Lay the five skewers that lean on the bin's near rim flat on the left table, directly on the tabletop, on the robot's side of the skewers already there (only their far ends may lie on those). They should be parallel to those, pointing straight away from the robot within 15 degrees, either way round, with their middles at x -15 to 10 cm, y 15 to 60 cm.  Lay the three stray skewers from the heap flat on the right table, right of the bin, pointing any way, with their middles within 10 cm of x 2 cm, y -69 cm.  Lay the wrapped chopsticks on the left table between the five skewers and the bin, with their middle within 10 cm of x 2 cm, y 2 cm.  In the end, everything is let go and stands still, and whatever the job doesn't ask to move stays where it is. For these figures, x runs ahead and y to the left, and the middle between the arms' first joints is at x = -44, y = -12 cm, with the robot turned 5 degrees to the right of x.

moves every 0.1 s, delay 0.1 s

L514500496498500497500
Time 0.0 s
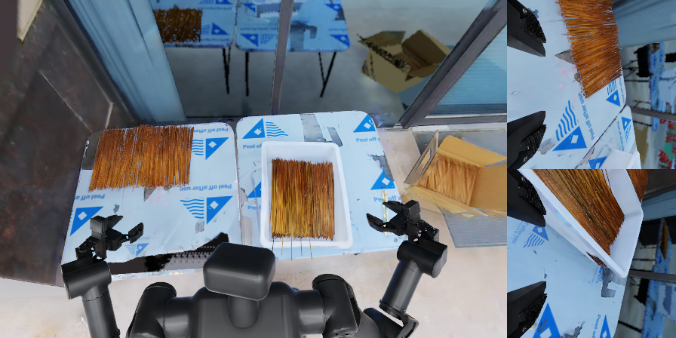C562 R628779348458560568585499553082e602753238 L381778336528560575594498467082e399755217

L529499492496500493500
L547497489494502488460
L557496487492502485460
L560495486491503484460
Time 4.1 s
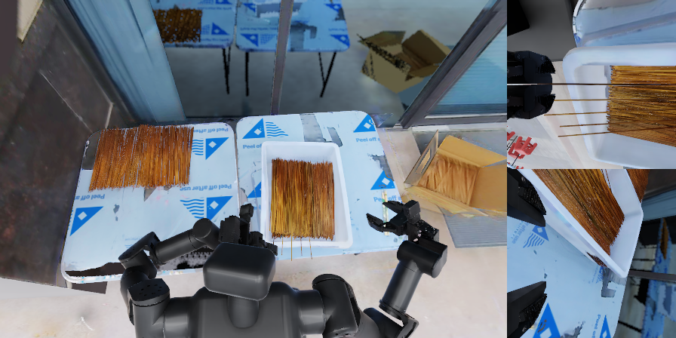C562 R628779348458560568585499553082e602753238 L522784300559579486580440500001e405752283

hold
L499495501504500499499
L498489501508500499499
L492479502513500498499
L486474503516500497499
L490484502510500498499e484490498
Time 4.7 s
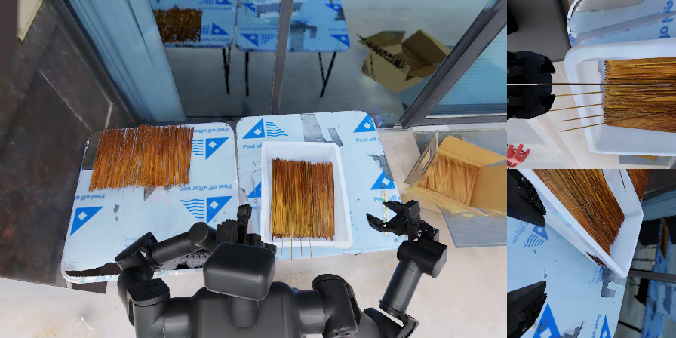C562 R628779348458560568585499553082e602753238 L519777301561579500579439489001e402750282

L497495500e493494502
hold
hold
hold
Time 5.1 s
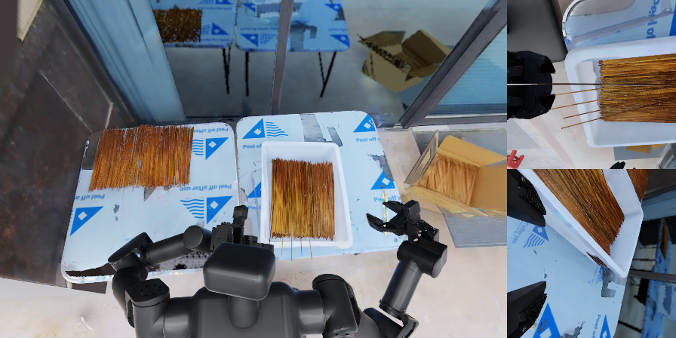C562 R628779348458560568585499553082e602753238 L518775301561579502579439488001e397747281

L486500499500500501499
L470501499500499502499
L451507500500498504499
L440512498500497505499
L433516499500496507499
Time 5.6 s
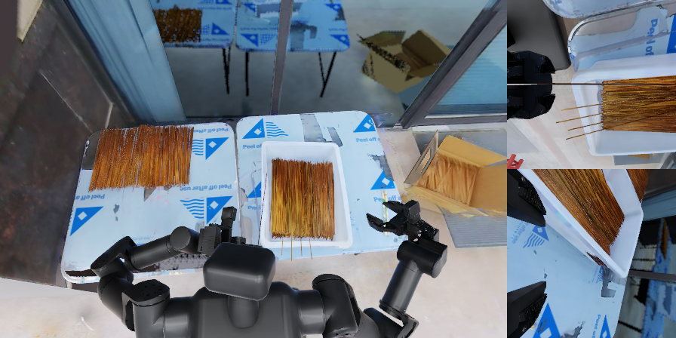C562 R628779348458560568585499553082e602753238 L503777301559581503581442489001e387741275

L432518498500496508499
L432520499500496509499
L431521498499496509499
L431522499500496510499
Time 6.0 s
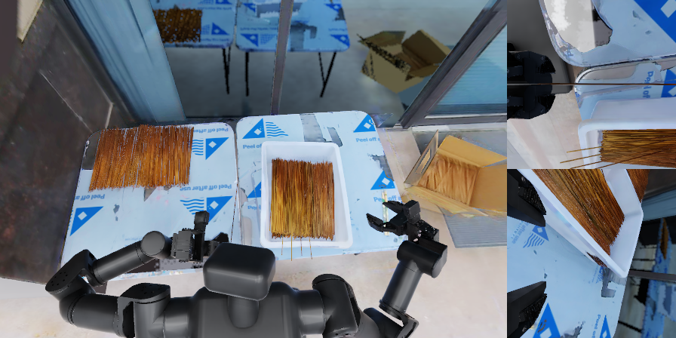C562 R628779348458560568585499553082e602753238 L473785299549587505587452495001e370719258

L430523499500495511499
L431523498499495510499
L431524498499495510499
L431526497499496511499
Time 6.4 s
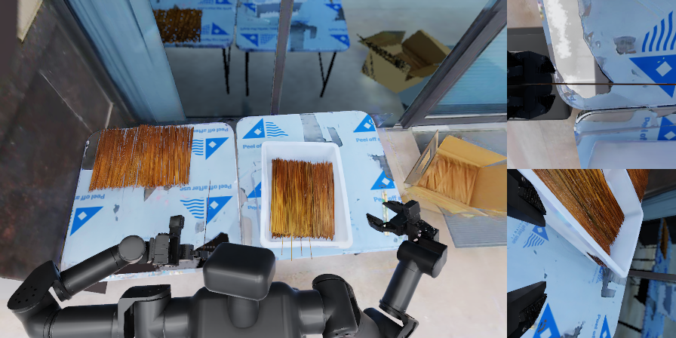C562 R628779348458560568585499553082e602753238 L445794299536593508593464501001e364699248

L431526496499496510499
L432526496499495509499e503467495
L431527496499495510499e503473499
L433529495499497509499
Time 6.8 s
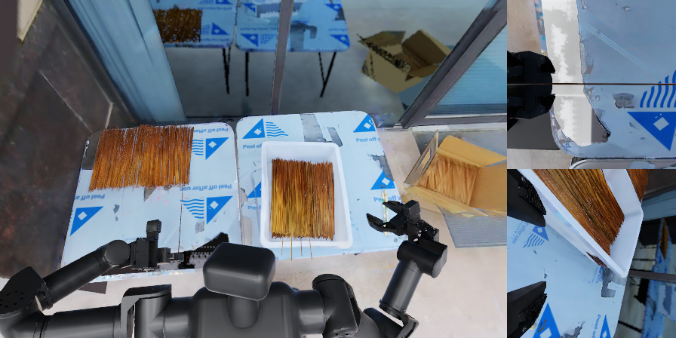C562 R628779348458560568585499553082e602753238 L418804298523597510597477507001e365687244

L435530495499497508499
L441529495499497507499
L449527496499497505499
L466522497499498503499
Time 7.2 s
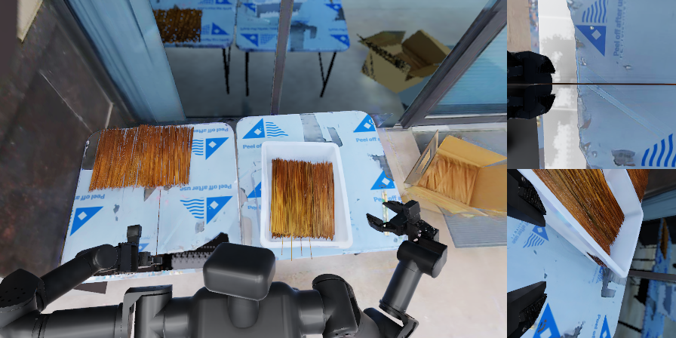C562 R628779348458560568585499553082e602753238 L394815296513599510598486511001e365686244

L479518497
L492511498499500501514
L496506497499500501511
L501502498500500500509
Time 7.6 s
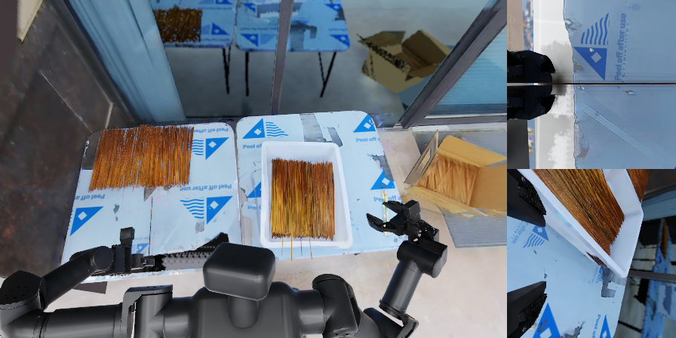C562 R628779348458560568585499553082e602753238 L389820296512599509599487512009e365688245

hold
L500501498
L499501498
hold
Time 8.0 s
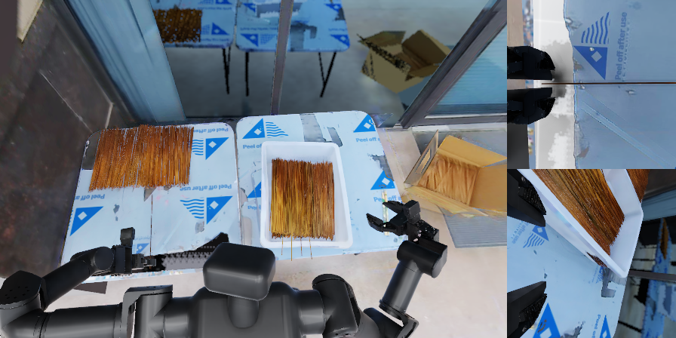C562 R628779348458560568585499553082e602753238 L389820296511599510599487512012e365688245

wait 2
L513491500499500499500
L526482500499500498500
L546473504500501496510
L556470505499502495510
L566470505499503493508
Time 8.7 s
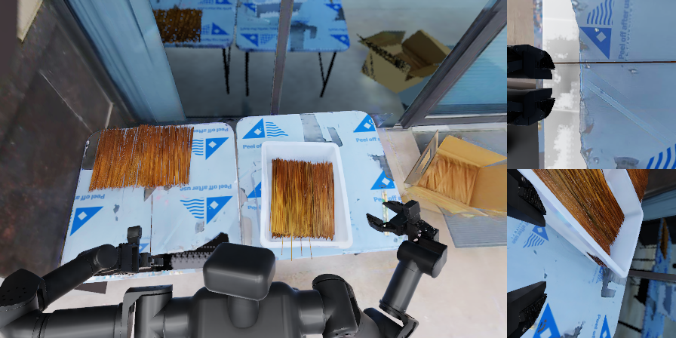C562 R628779348458560568585499553082e602753238 L401813295514599507598485512016e365687245

L568471506499503492500
L570472504498503491500
L570473505498503491500
L571473504499504490500
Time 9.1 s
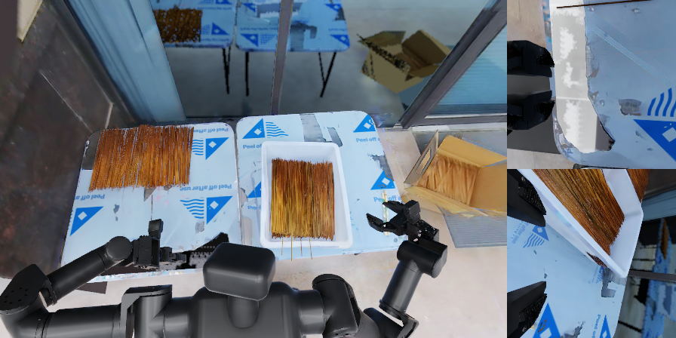C562 R628779348458560568585499553082e602753238 L431801297526597502596474509022e365696248

L572473504499504489500
L571474504498503490500
L572475505498503490500
L573475504498503489500e529574522
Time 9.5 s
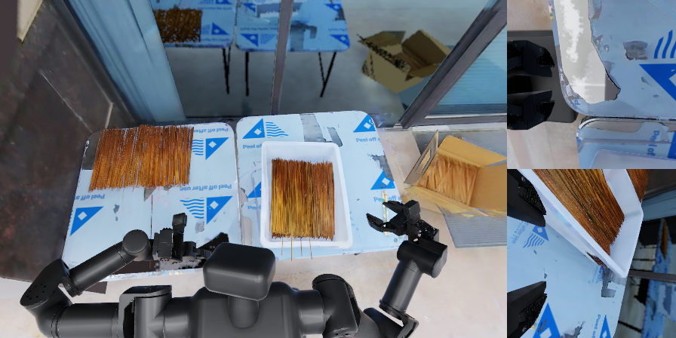C562 R628779348458560568585499553082e602753238 L460791298538592498592462505022e369718255

L573475503498503489500e537570526
L574476502497503489500
L572477502497503491500
L572479501498503491500
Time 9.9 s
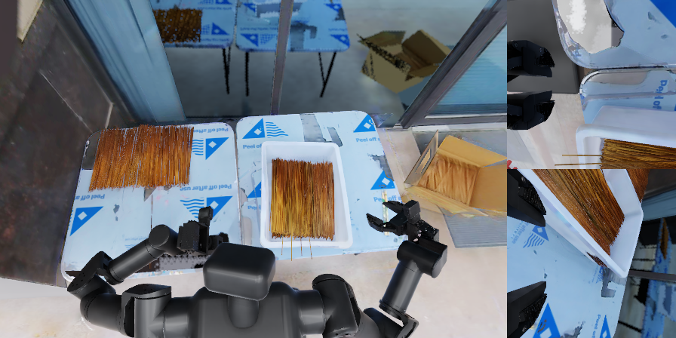C562 R628779348458560568585499553082e602753238 L489782300550586493587450504022e384741267

L572480501498503492500e547522542
L567483502498503494500e545512542
L563485502499503495500
L550492501499502496500
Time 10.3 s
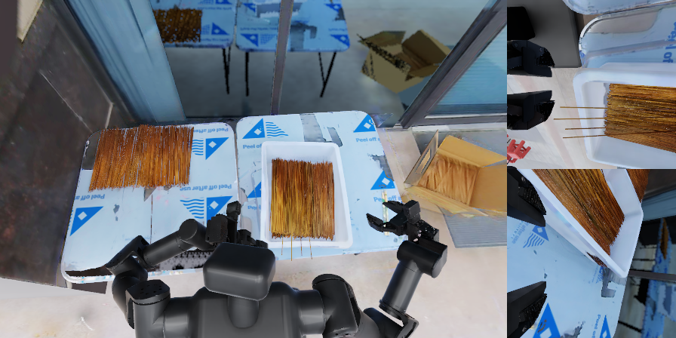C562 R628779348458560568585499553082e602753238 L517775301558581488581442502022e401750281

L537497500e524497522
L518499502e509493516
L505499502
hold
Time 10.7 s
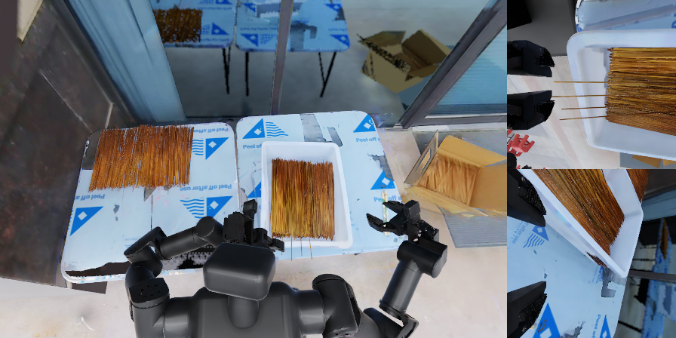C562 R628779348458560568585499553082e602753238 L526775301559580487580440502022e410751288

hold
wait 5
L506511499
L512522498
L513524495
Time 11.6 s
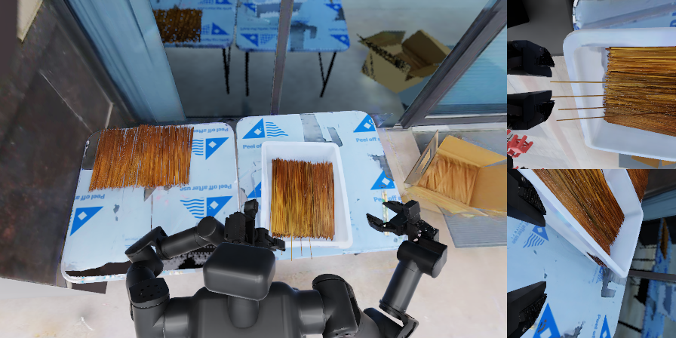C562 R628779348458560568585499553082e602753238 L527777302559580488580440502022e411752288

L512520495e503500502
L507510497500500499478e500497504
L501503500501500500478
L499501501500500500486
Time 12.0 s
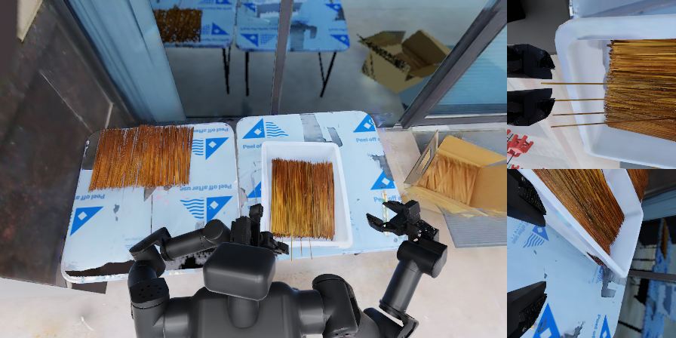C562 R628779348458560568585499553082e602753238 L531784301560579488580440502001e413752288

hold
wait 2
L499494500504500499499
L498488500507500499499
L492479501513500498499
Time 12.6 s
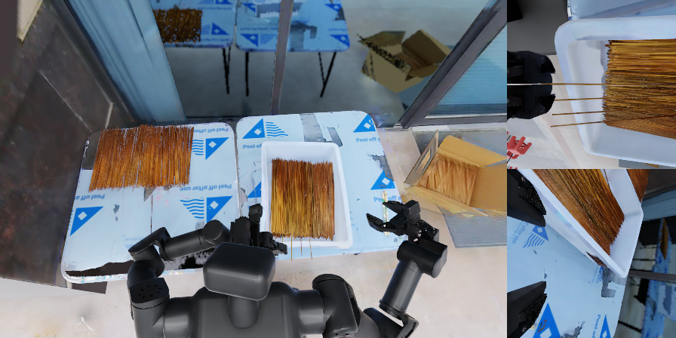C562 R628779348458560568585499553082e602753238 L531782301560579491580440500001e411752288

L486474503517500497499
L490483502510500498499e486491501
L497495500e495494503
hold
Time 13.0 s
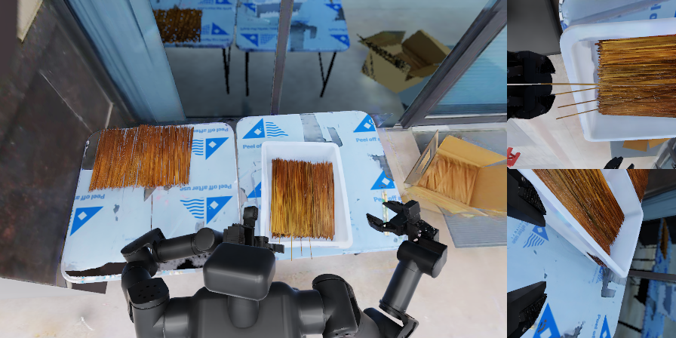C562 R628779348458560568585499553082e602753238 L527775302562579503578439490001e407750287

hold
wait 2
L485499500500500501499
L469499499500499502499
L450503501500498504499
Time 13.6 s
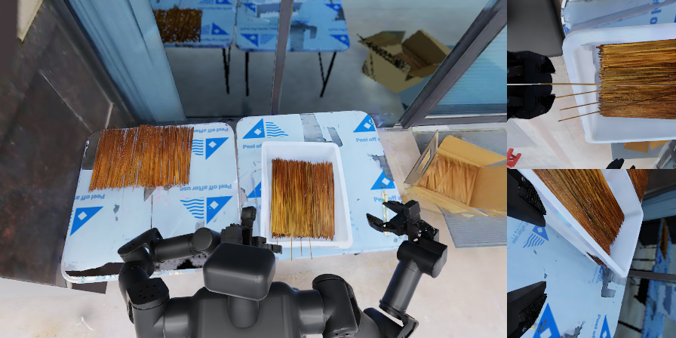C562 R628779348458560568585499553082e602753238 L521775301560580504579440490001e400746284

L439508498500498505499
L431513500500496507499
L430516498500496508499
L430518498500496509499
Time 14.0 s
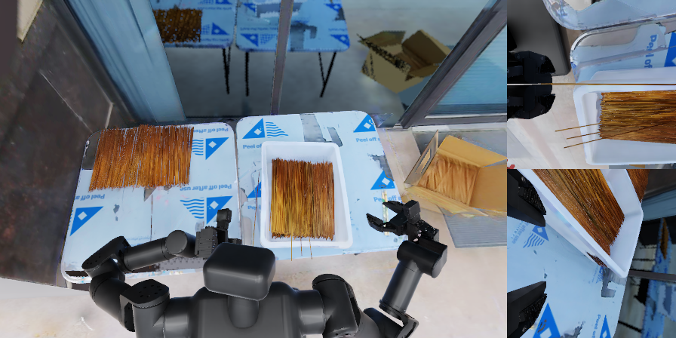C562 R628779348458560568585499553082e602753238 L495779300553584506585447494001e381733272

L430520498500496509499
L430521498500496509499
L430523498500496510499
L430524498499496511499e484453467
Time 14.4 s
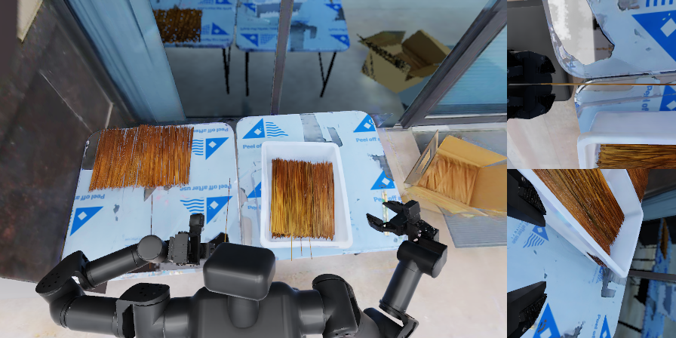C562 R628779348458560568585499553082e602753238 L467787298543590508590457498001e368713256

L429525498499496511499
L430526499500495510499
L430527498500495510499
L431529496499496510499
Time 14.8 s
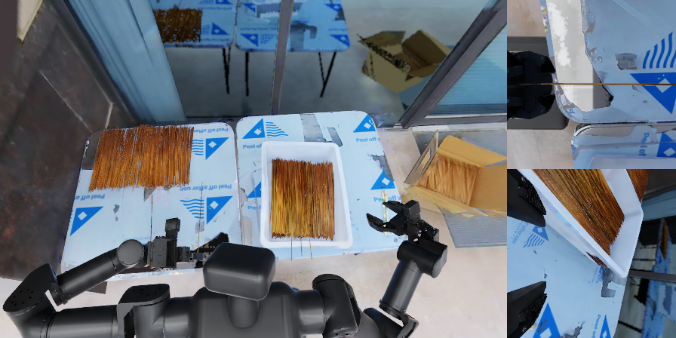C562 R628779348458560568585499553082e602753238 L439797297529595510595470504001e364697246

L431529496499496510499e502471495
L432531495499496509499e502476500
L432533494498497509499
L441531495498498507499
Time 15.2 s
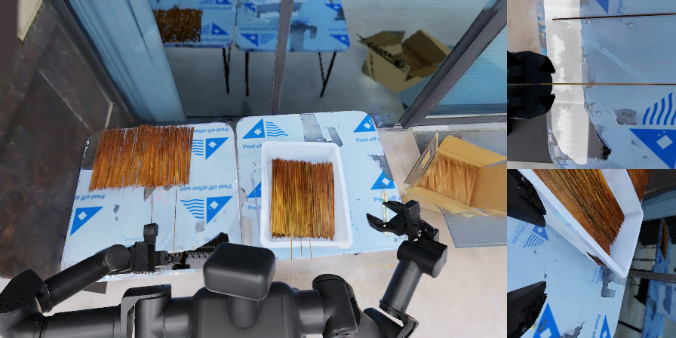C562 R628779348458560568585499553082e602753238 L412810296517598510598482510001e365688243

L448530495499498505499
L464524496499498504499
L477519496499499503499
L491511498500500501514
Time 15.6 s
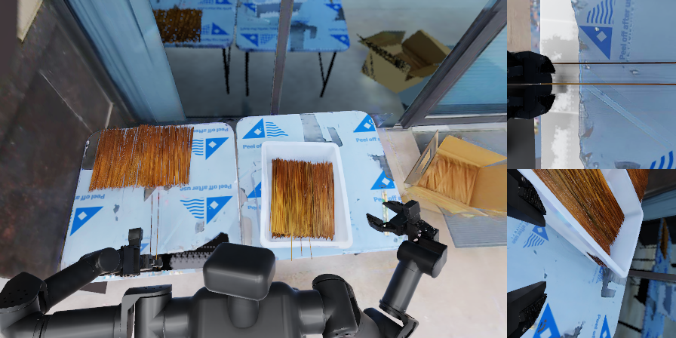C562 R628779348458560568585499553082e602753238 L397818295512599510598487512001e365689243

L496506498499500500511
L500503498499500500509
hold
hold
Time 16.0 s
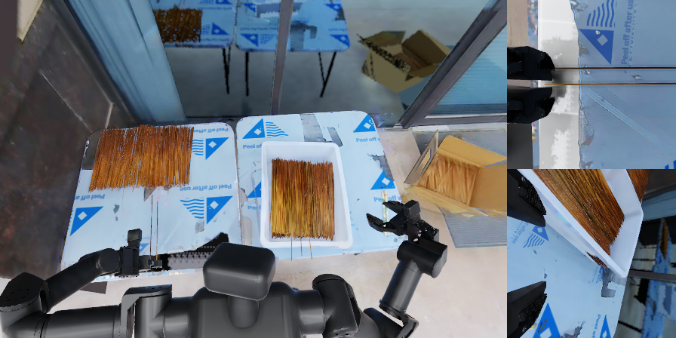C562 R628779348458560568585499553082e602753238 L396820294511599509598488512011e364690244

hold
hold
hold
hold
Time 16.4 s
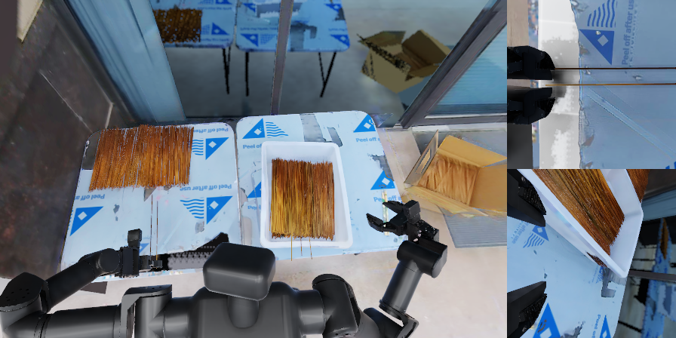C562 R628779348458560568585499553082e602753238 L396821294511599509599488512012e364690244

hold
L512491501500501499500
L523483501500501498500
L539476502500501496510
L548473502499501496510
L558472502499502494508
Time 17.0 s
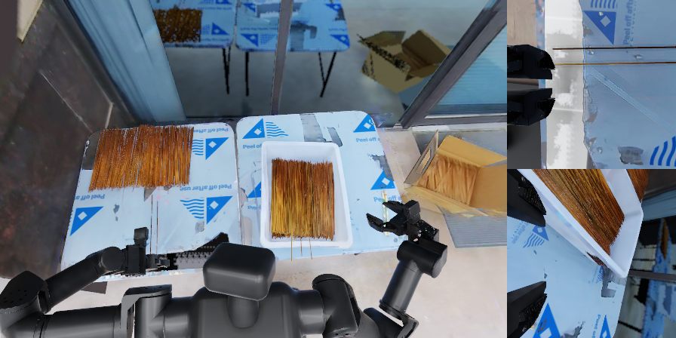C562 R628779348458560568585499553082e602753238 L407814294515599508598485512016e364690244

L562472503499502493500
L563474502499503493500
L564474503499503492500
L564475503498502491500
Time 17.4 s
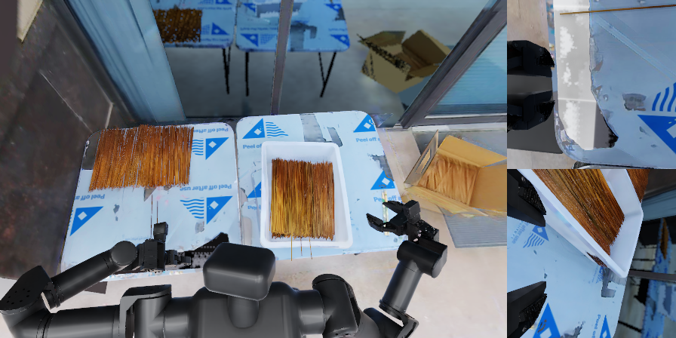C562 R628779348458560568585499553082e602753238 L436802294525597504596475509022e365699247

L564476504498502491500
L565476504499503491500
L566476503499503491500
L565477502498503491500e523563521
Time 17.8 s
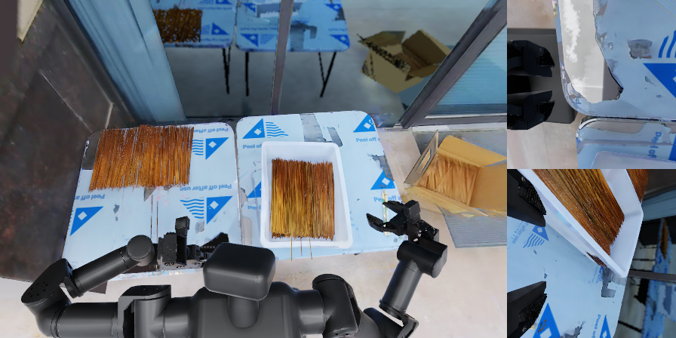C562 R628779348458560568585499553082e602753238 L461793296536593500593464508022e369717255

L566477502498503491500e531564522
L567479501498501490500
L566479501498502491500
L565480500498503492500
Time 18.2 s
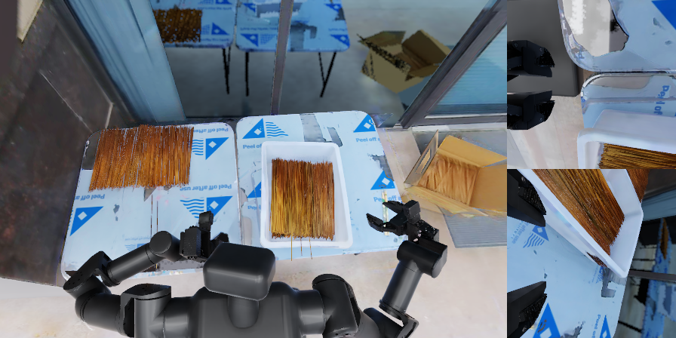C562 R628779348458560568585499553082e602753238 L488784296547588496588453506022e382739266

L565481501498502492500
L565482501498502493500e547520538
L565483501498502493500e547511540
L560486502500502495500
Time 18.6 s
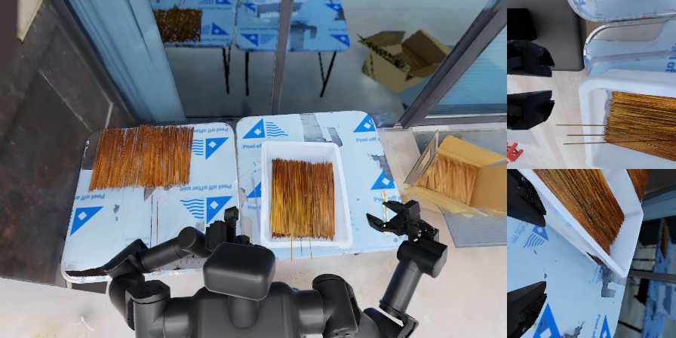C562 R628779348458560568585499553082e602753238 L515776297556582491583444506022e401751279

L556490501500502496500
L544495500499502497500
L532499501e522492522
L516501502e507489516
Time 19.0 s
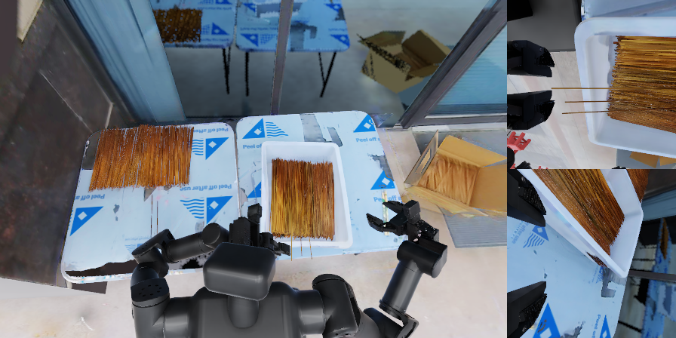C562 R628779348458560568585499553082e602753238 L532773297560579489580440505022e415754287

L504501501
hold
hold
hold
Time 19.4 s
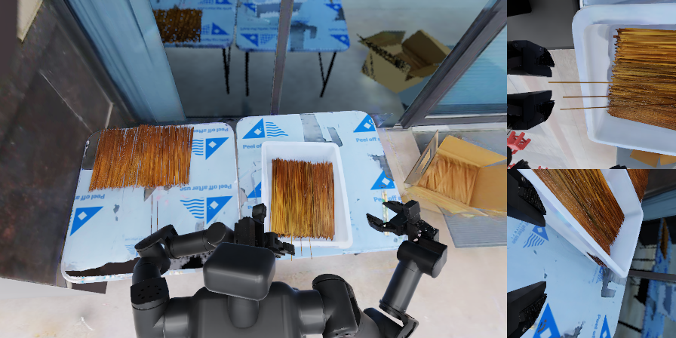C562 R628779348458560568585499553082e602753238 L535774298559580489580441505022e418752291

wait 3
L506510499
L513521497500499499500
L514523494
L512521493e505500502
L507511496500500500478e502496505
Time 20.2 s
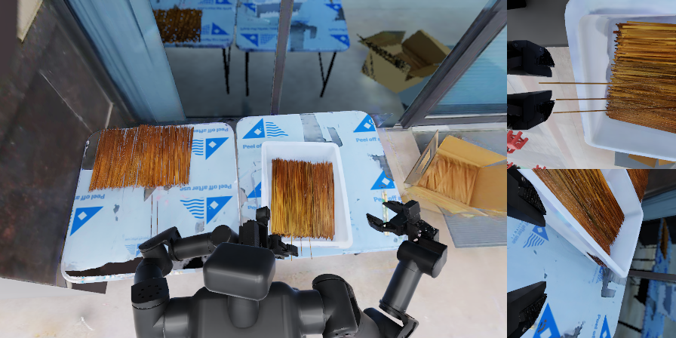C562 R628779348458560568585499553082e602753238 L541781297561579490579439506022e419753290

L500504499501500501478
L499500501501500500486
hold
hold
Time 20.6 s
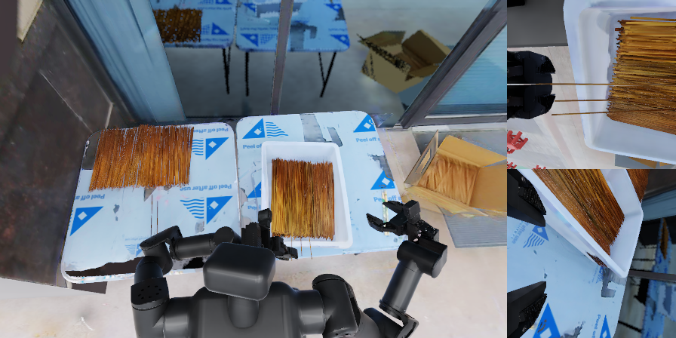C562 R628779348458560568585499553082e602753238 L541783297560579490580440505001e419752291

hold
L499494500504500500499
L498488501507500499499
L492479501512501498499
L485475503517500499499
L490483501511500499499
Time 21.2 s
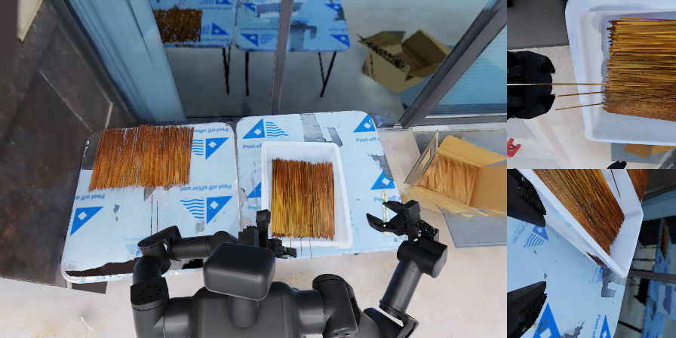C562 R628779348458560568585499553082e602753238 L537775298561579505579439495001e417751292

L498495499e496494505
Le498495505
hold
hold
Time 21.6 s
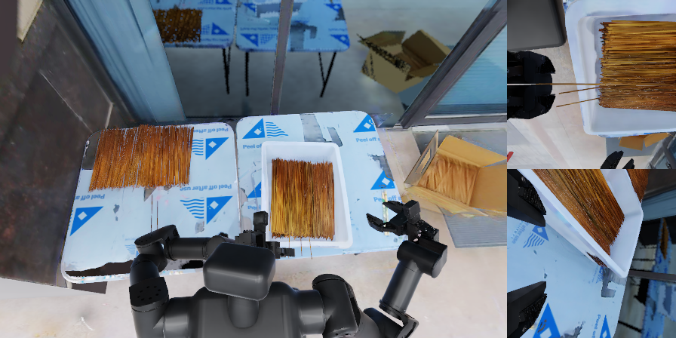C562 R628779348458560568585499553082e602753238 L537774298562578507579439493001e415750292

hold
L483501500499499501499
L468502500499499502499
L450507502500499504499
L439511502500498505499
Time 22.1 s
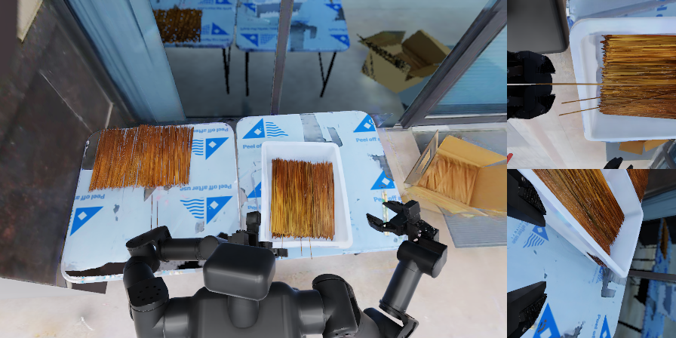C562 R628779348458560568585499553082e602753238 L525775297559580506581441494001e404746288

L432516503500497507499
L431518501499497508499
L430520501499497508499
L430521502500497509499
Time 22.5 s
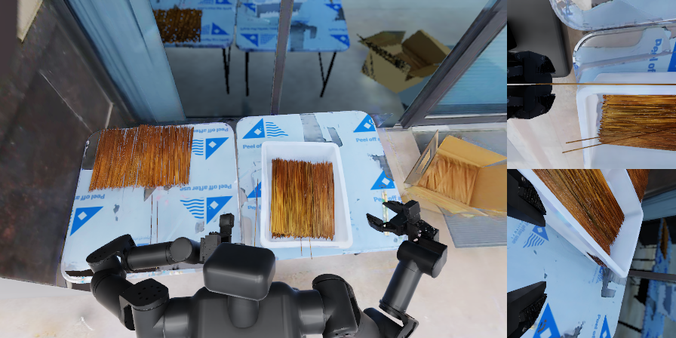C562 R628779348458560568585499553082e602753238 L500781297552585507586448497001e384735277

L430522502500496510499
L430522502499496509499
L430523502499496509499
L429524503499496510499e483461464
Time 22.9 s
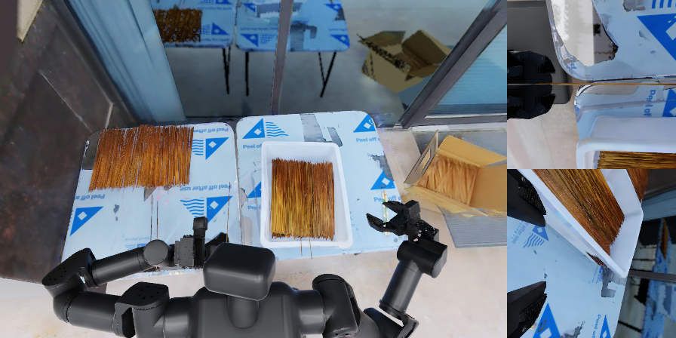C562 R628779348458560568585499553082e602753238 L468791297539592509592461502001e368716259

L430525502500496510499
L430526502500496510499
L430527501499497510499
L430528501499497510499
